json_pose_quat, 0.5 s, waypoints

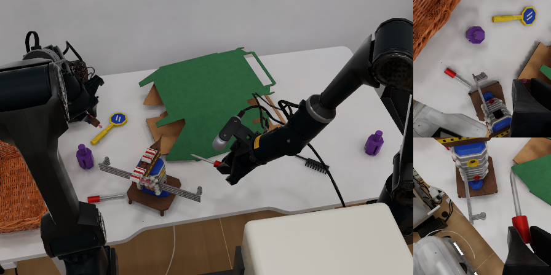R 188 0 158, 35 50 -79, 79 -61 -3, 16. L 339 293 220, 26 -12 -96, 63 -73 26, 14. Camera -399 157 989, 63 -12 -77, -19 -98 0
{"right": {"position": [0.188, 0.000, 0.158], "rotation": [0.157, -0.851, -0.414, -0.284], "gripper": 0.016}, "left": {"position": [0.339, 0.293, 0.220], "rotation": [0.104, 0.925, 0.352, 0.099], "gripper": 0.014}}

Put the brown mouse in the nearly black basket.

{"right": {"position": [0.210, -0.072, 0.207], "rotation": [0.145, -0.869, -0.373, -0.290], "gripper": 0.000}, "left": {"position": [0.412, 0.344, 0.241], "rotation": [0.082, 0.926, 0.309, 0.200], "gripper": 0.000}}
